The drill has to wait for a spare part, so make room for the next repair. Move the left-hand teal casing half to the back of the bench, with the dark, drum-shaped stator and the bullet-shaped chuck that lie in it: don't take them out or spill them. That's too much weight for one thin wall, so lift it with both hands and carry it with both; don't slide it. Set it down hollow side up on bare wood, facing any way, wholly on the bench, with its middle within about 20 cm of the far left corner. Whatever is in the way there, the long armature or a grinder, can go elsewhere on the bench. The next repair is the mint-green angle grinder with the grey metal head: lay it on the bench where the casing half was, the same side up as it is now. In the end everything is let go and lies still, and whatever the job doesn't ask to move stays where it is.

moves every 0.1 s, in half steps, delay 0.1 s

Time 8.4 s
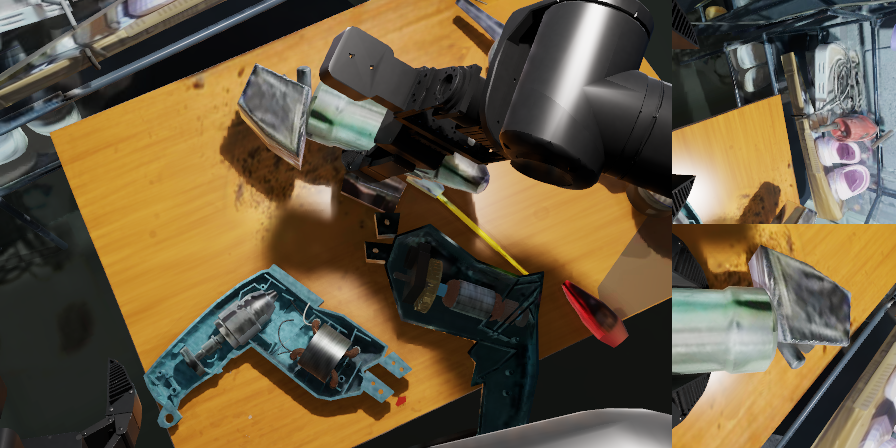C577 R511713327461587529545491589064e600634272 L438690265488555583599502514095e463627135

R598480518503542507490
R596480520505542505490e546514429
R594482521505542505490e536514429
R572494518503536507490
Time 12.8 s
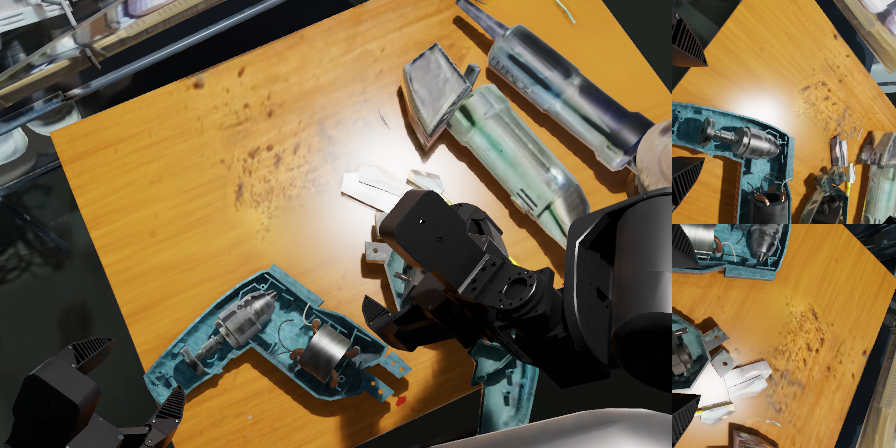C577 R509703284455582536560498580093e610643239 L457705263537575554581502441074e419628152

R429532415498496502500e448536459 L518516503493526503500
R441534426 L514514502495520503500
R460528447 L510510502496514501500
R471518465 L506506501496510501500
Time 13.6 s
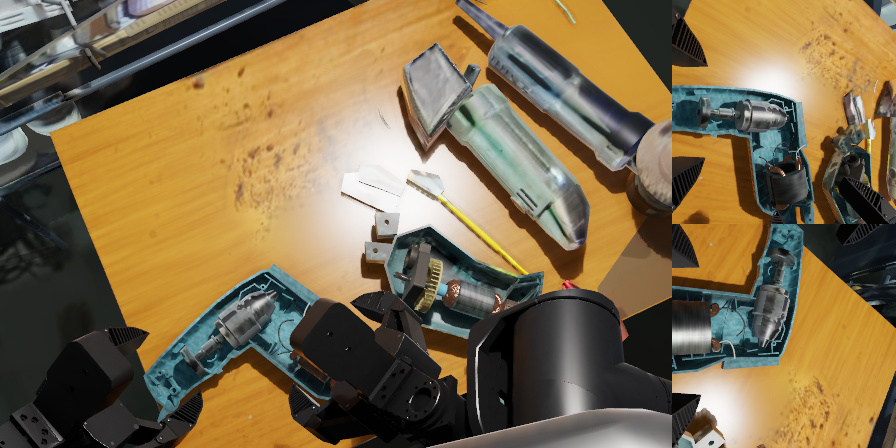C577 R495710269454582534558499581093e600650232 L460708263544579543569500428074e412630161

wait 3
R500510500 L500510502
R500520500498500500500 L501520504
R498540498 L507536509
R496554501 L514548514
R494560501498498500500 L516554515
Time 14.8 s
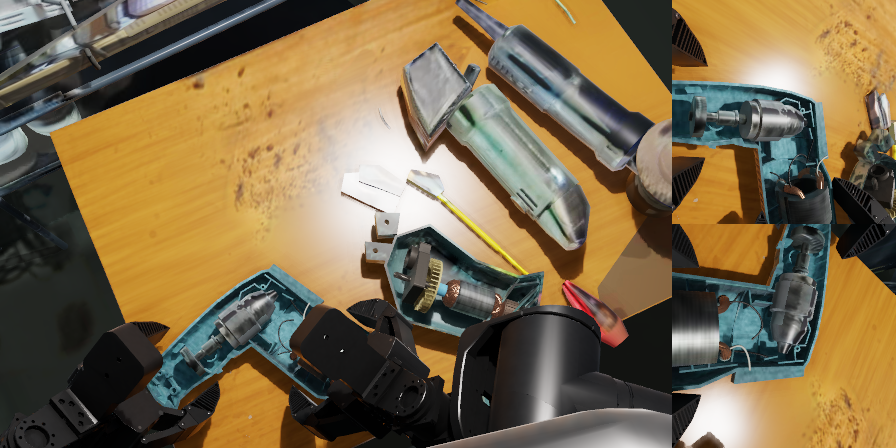C577 R494726269454583532558500581091e599650233 L463723266544579542569500428071e416637166

R496502501500500500460 L503502505502500498460
R496498501500500500460 L502498502500500498460
R498500500500500500460 L500498502500500500460
R498498500500500500460 L500498502500500500460
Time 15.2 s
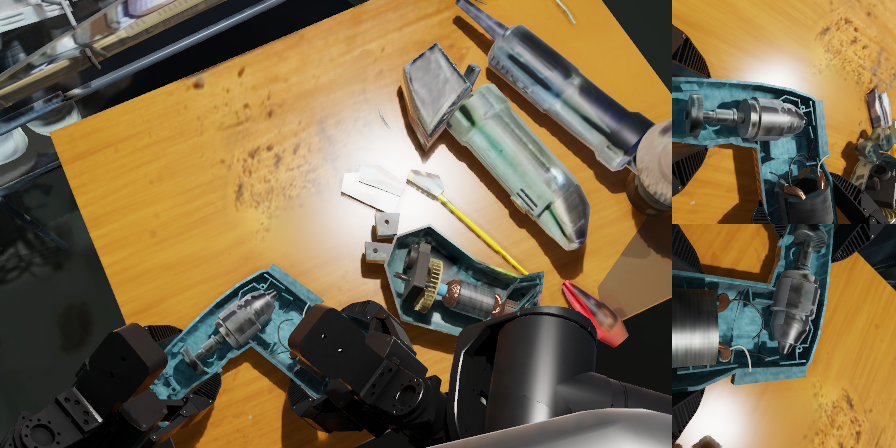C577 R494726269454583533558500581084e598650233 L463723267545579542569500427054e416637166

R498498500500500500460 L502498502500498500460
R498494500 L500494502
R498488502 L500488502
R498474502 L501474504
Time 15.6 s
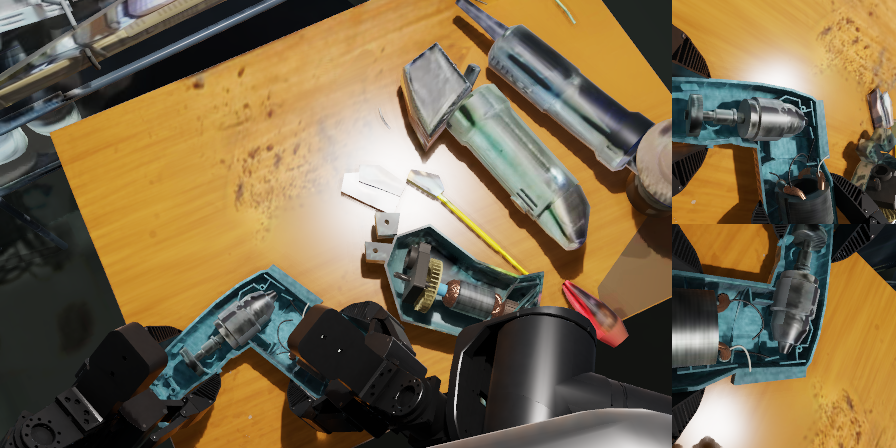C577 R494726269455583532558500581084e598650233 L464723266544579542569499428054e416637166

R497462506 L501462506
R495456505 L501456508
R495456505 L499456508
R495466503 L499464506
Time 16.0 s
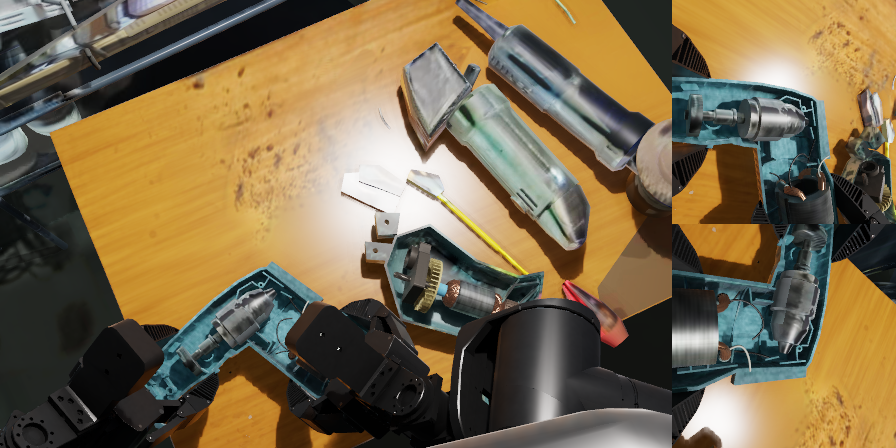C577 R494720269455583532558500581084e598650233 L464717266544580541569499428054e415635165

R495476503e496502489 L499474506
R497486504e496502489 L501486506
R497490504 L501490506
R497492504 L501492506
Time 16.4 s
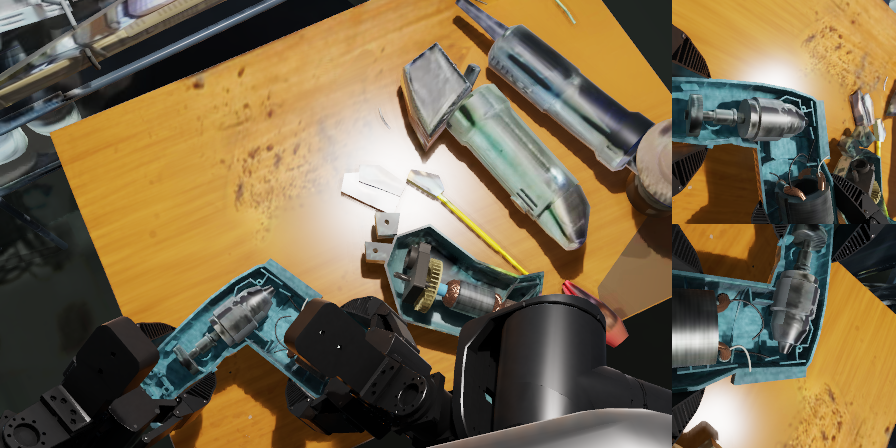C577 R494717269455583532558500581084e598650231 L463714266544580542569499428054e414635165

R497494504 L501494506
R495494503 L499494506
R495494503 L499494506
R497494504 L499494506
R497494504 L501494506
R497494504 L501494506
R497494504 L501494504
R495494503 L499494504
R497494504 L499494504
R498496502 L499496504
R498496502 L501496504
L501496504
L501496504
L501496504
L499496504
L499496504
L500498502
L500498502
L500498502
L499498504
L499498504
R495500505500498500490 L497498508
R490500513 L494498513
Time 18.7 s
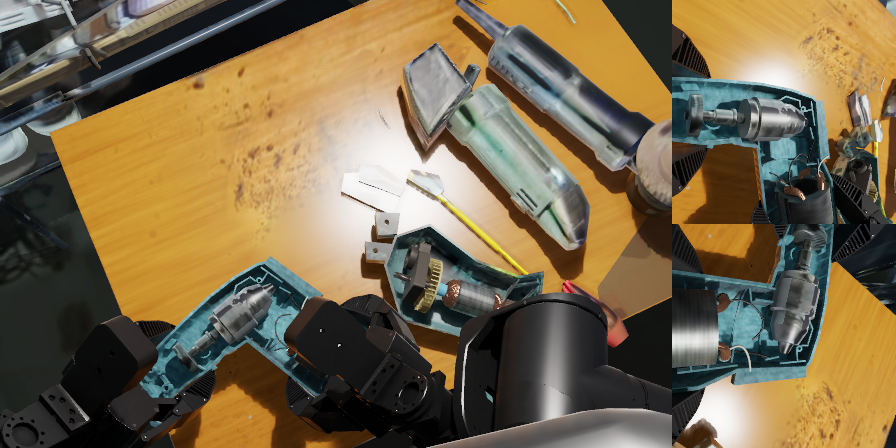C577 R494716270455583533558500581084e597651232 L463713267544579542569500428054e414635165

R481502527500494500490 L484498524502494500490
R475502539498490500490 L478500533500492500490
R466500557500488500490 L470498548500488498490
R460500568500486500490 L464496559502486498490
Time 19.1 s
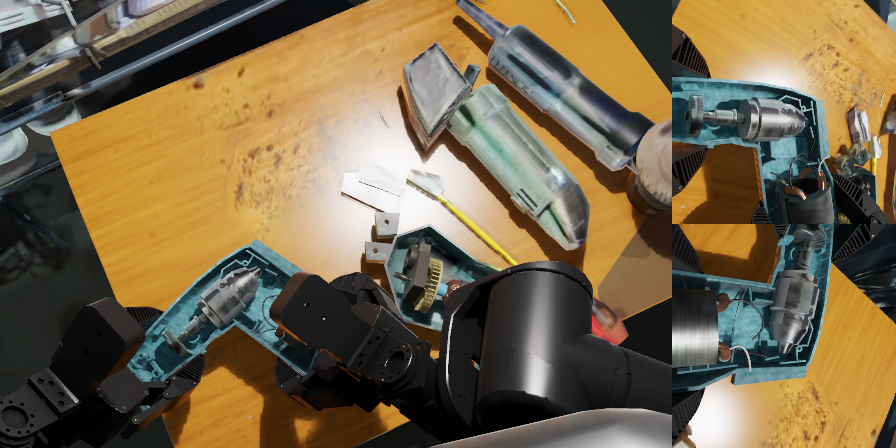C577 R489717277453583530553500585084e593651240 L459714273542579544573500431054e415637168

R457502576500486500490 L461498563502484500490
R458502580500486500490 L463498567502484500490
R462502583500484500490 L468498572502484500490
R468504586500484500490 L474500573502484500490
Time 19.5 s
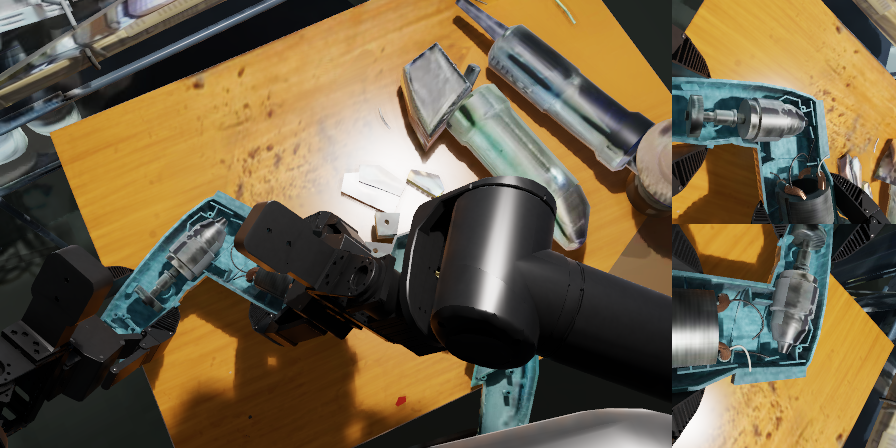C577 R481717293450583524544501590084e586650254 L451714285537579549580500440054e418642175

R473506589502484500490e469478568 L479502576502484500490
R477506589502486500490e467474564 L483504576502484500490
R480508588500486500490 L487504579502486500490
R479508590500486500490 L487504579502486500490
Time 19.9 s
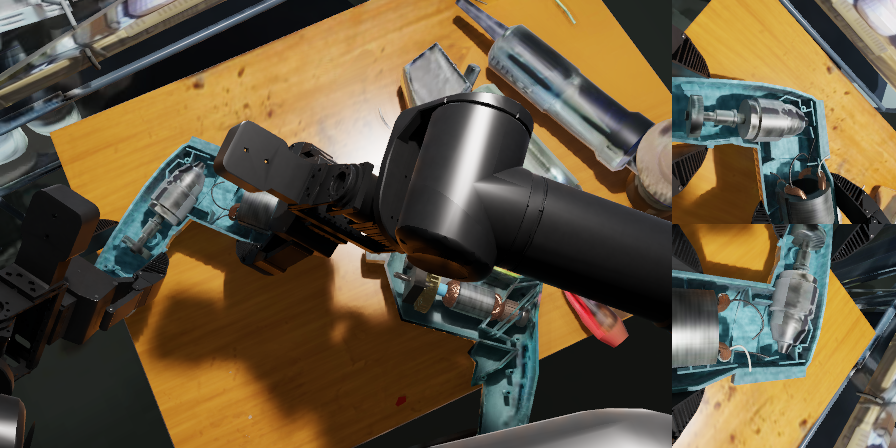C577 R477719310447583519534500594084e579645268 L448716299531579553586500449054e422647186

R483514578500486500490 L489508569502486500490
R485520566500488500490 L492514560502488500490
R490526547500492500490 L497522542500492500490
R495528534 L496522534
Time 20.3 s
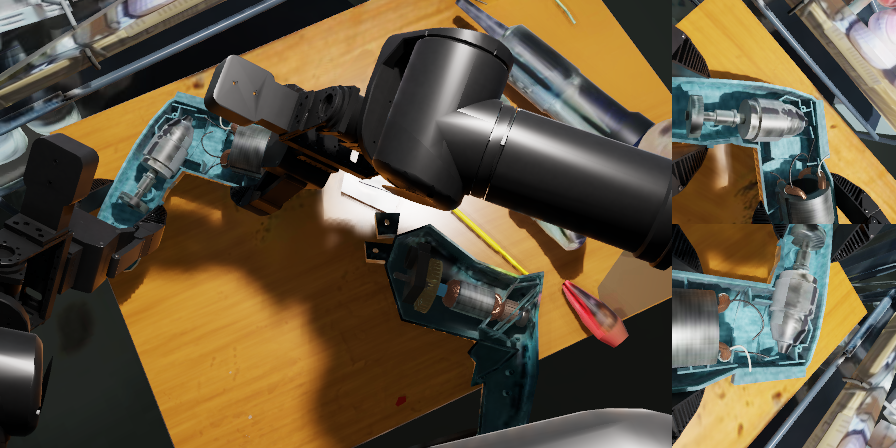C577 R473722323446583514526500597084e573640276 L446719310527579555590500456054e426650195

R497526518 L501520520
R499522508 L502518511502498500490
R502514502 L503510507
R502508502 L503504505
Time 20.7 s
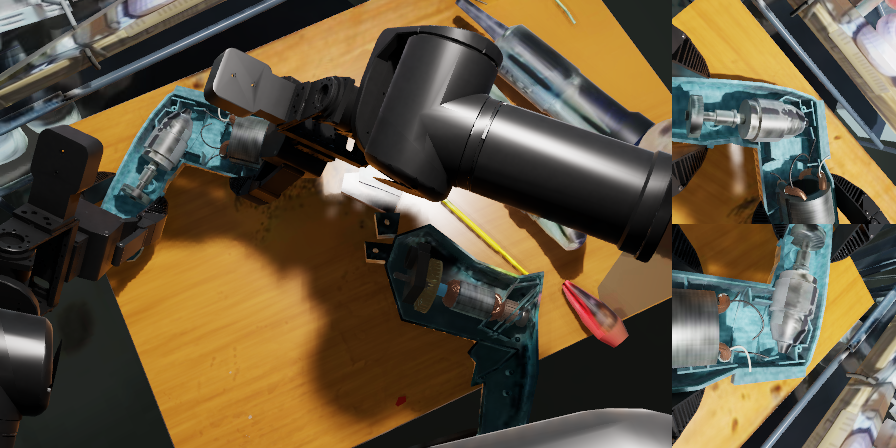C577 R473726325446583514525500597084e570640277 L445723311526579555590500457054e428651198

R500506500500498500514 L503500505502500500520
R502504500500498500510 L503500505502500498520
R502504498498500500509 L504498503500500498518
R508506501498500498505 L504502499498500500509
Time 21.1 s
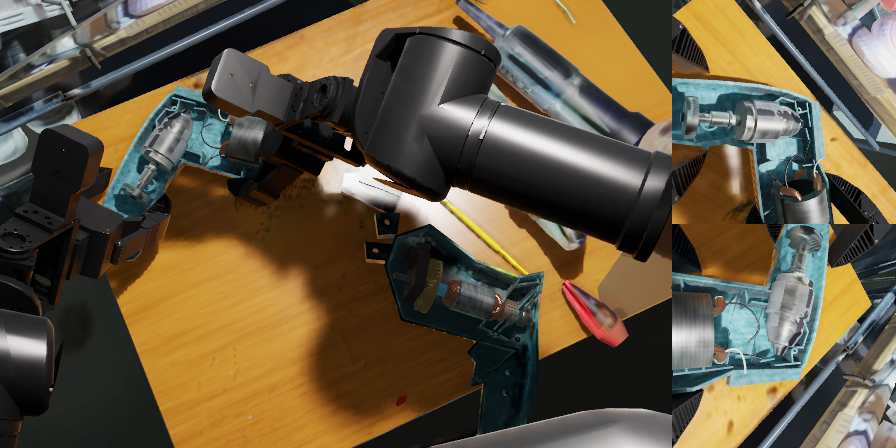C577 R472726325444582514524500597092e570640277 L445723312526579556591501458071e428651198

R510508502 L506502499
R512510502 L506500501
R514512500 L506500499
R514512500 L506500499
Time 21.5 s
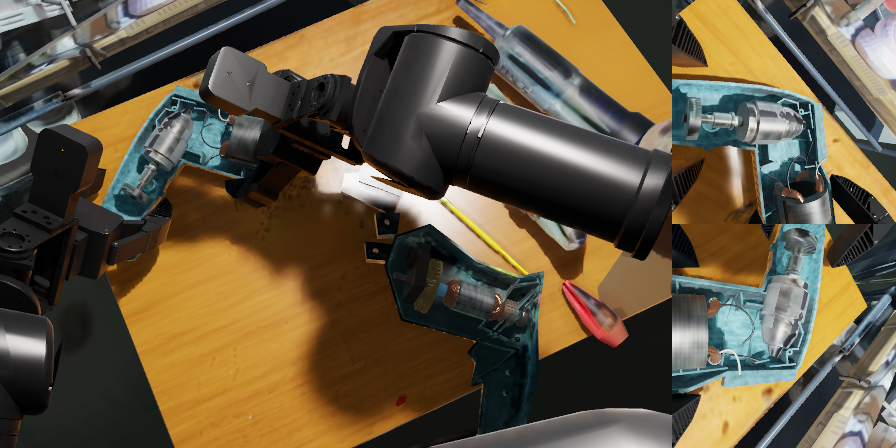C577 R471725325444582514524500597093e570640277 L445723312526579556591501458073e428651198

R510508500 L506500499
R510508502 L506502499
R510508502 L506502499
R510508502 L504502499
R510508502
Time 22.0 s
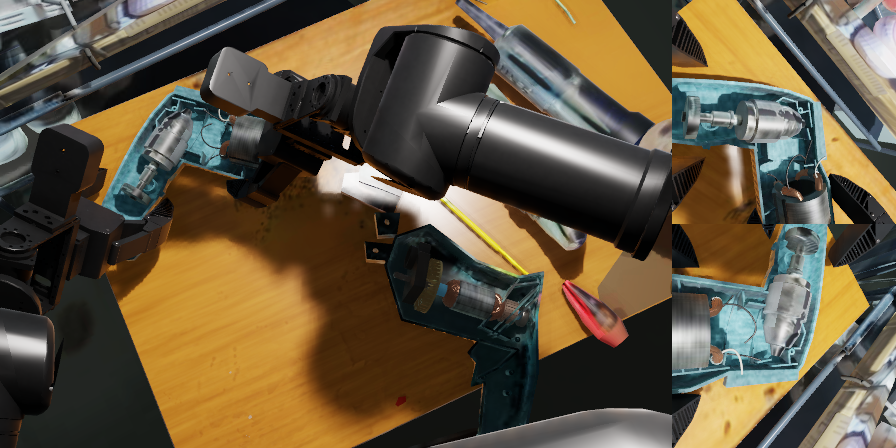C577 R472726325444582513524500597093e570640277 L445723312526579556591500458073e428651198

R510508500
R508506499
R506504501
R504504501
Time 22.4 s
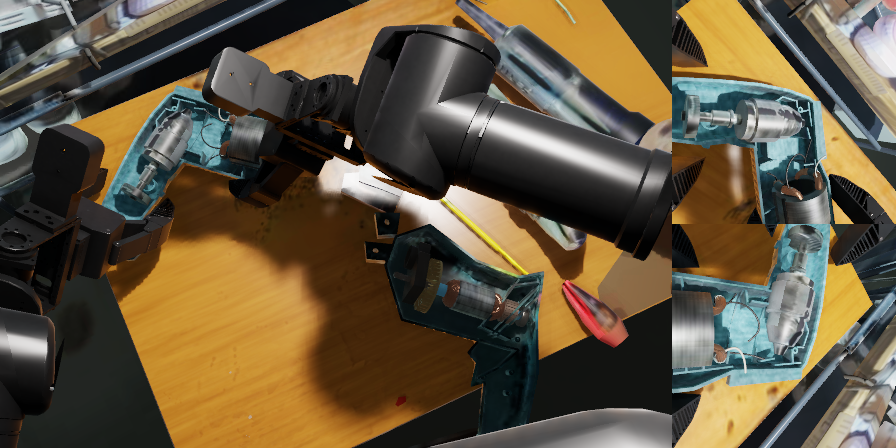C577 R472726325445582513524500597093e570639277 L445723312526579556591500457073e428651198

R504504499
R504504499
R504502499
R502502500
hold
R504504499
R504502499
hold
R504492499 L498490498
R504484499 L499482496
R506460499 L495462491
R508440501 L490448484
R512422504 L482434477
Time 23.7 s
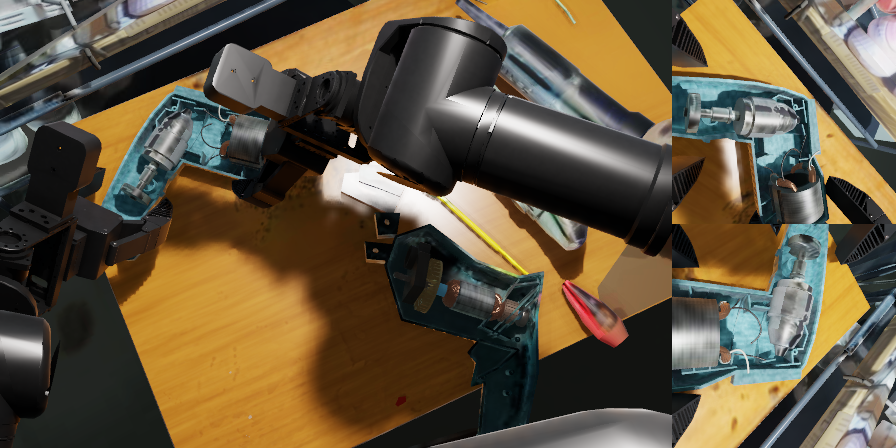C577 R474718325446583513524501597093e575638279 L445715310526579556591500457073e426650194

R514414500502502500500 L475430468
R538428500500510500492 L461438455
R557442499500514500492 L454446446
R592474497498522498493 L449460443
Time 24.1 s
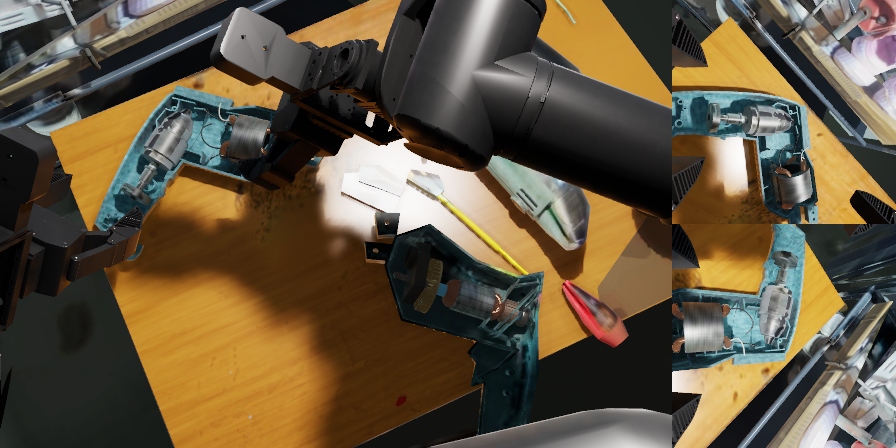C577 R481705325447583517530500595089e583637278 L438704302526579556590500457073e421647188

R608488493498528498500 L452466446
R625502492497532495500 L464480460
R625502492496532497500 L476486474
R629502493496532497500e567514424 L490494486
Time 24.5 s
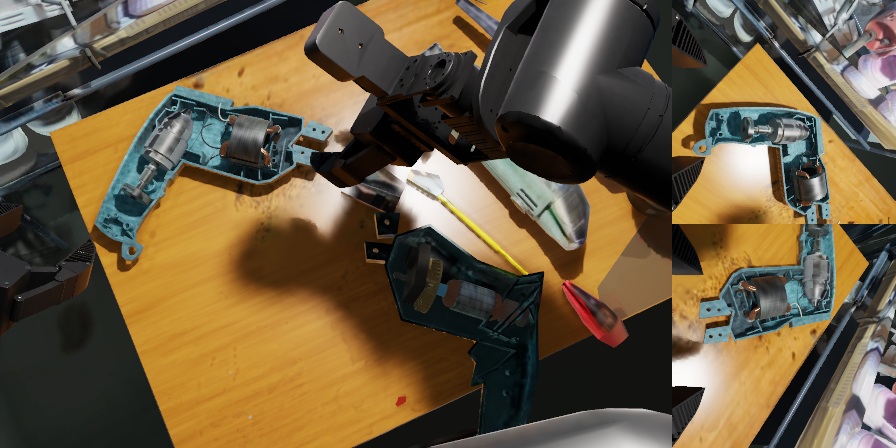C577 R504704324453584526550501587085e597639267 L431699294526579556591500458073e417643180

R631502493497532495500e564510421 L497496495
R629502493497532495500
R631504495497532495500
R618504495497530495500
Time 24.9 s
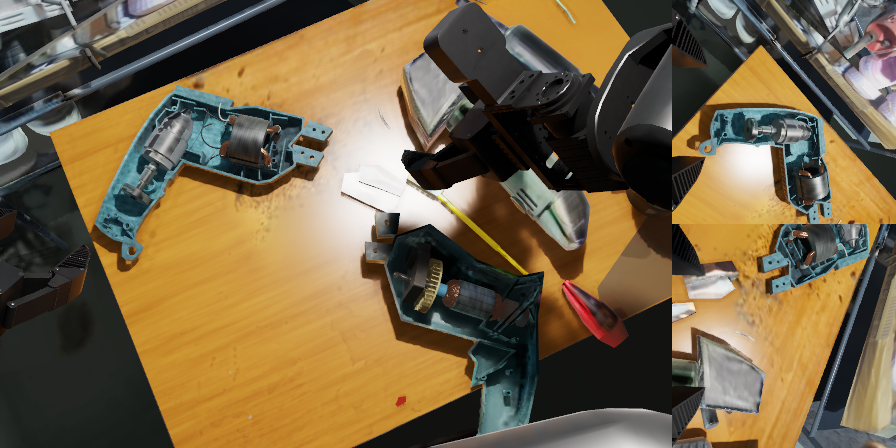C577 R533704324464586535570501572085e610639252 L431699294526579556591500458073e417643179

R604504495497526495500
R572502494498518498500
R549502496498512498500
R521500497e517488493
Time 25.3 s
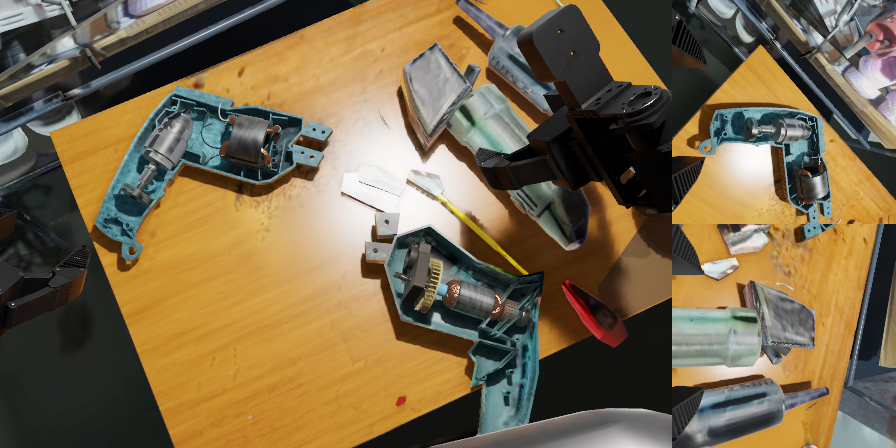C577 R546704323469587537578501563085e615638246 L431699294526579556591500457073e417643179

R508500499e512490502
hold
hold
hold
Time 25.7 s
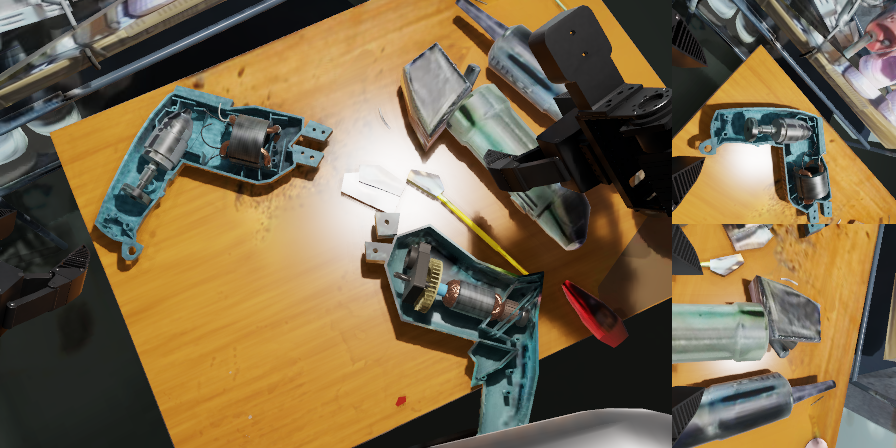C577 R546704323469588537578501563085e616637245 L431699294526579556591500458073e417643179

R500508502
R499518504
R495536505500498500500
R492546509
R493554507
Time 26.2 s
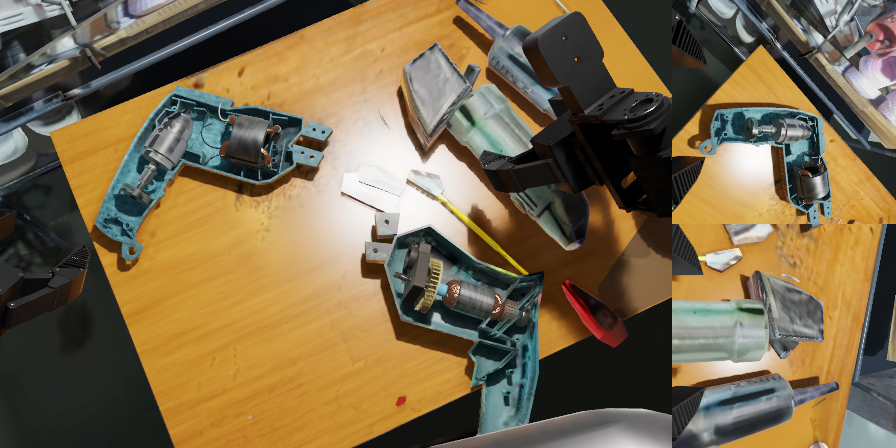C577 R545710324469587538577500563085e615638246 L431699294526579556591500458073e417643179

R490554509
R490552509
R490546509
R495532507
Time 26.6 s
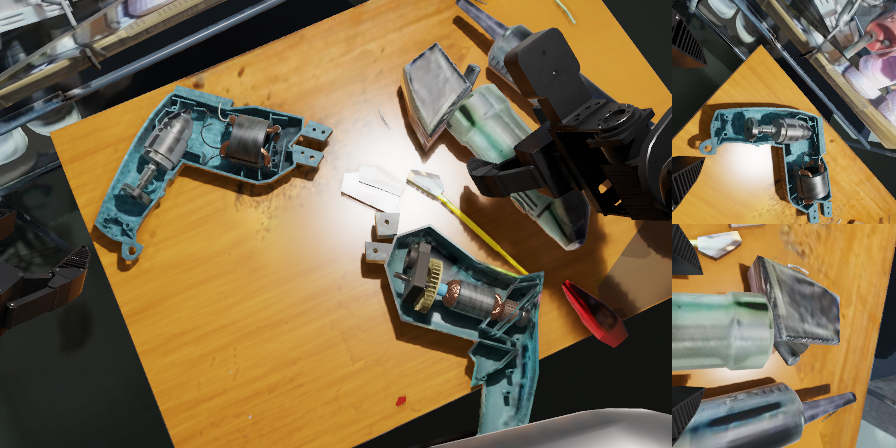C577 R544721326469587538577500563085e613639247 L431699294526579556591500458073e417643179

R495522505
R497510504500498500460
R498502502500498500460
R500498502502500500460
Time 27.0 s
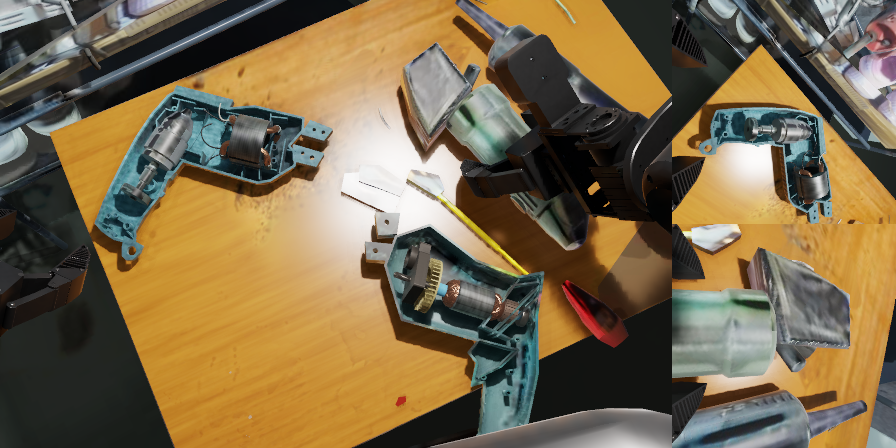C577 R543724326469588537577500564063e612640248 L431699294526579556591500458073e417643179

R498498500500500502460
R498498502500500502460
R498498502500500500460
hold
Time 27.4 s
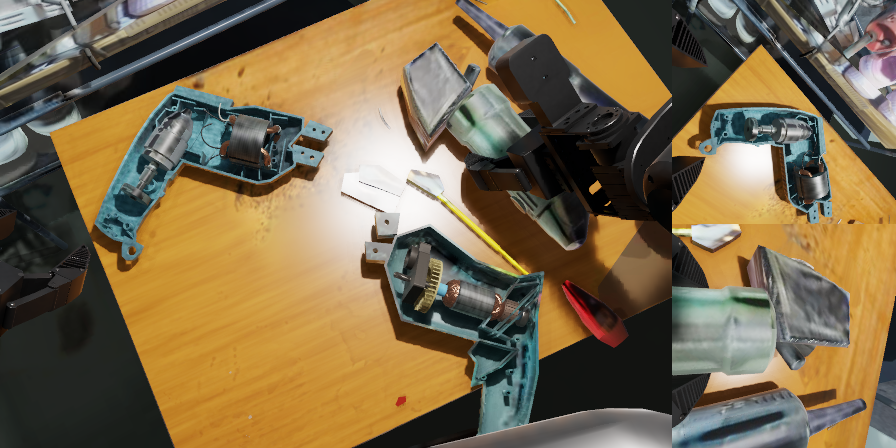C577 R543724326469588537577500564063e612640248 L431699294526579556591500458073e417643179

hold
R495490505502500502490
R492480509
R490450513504500503490
R485420520505500505490
R483394528509500506490
R490388527510500504490
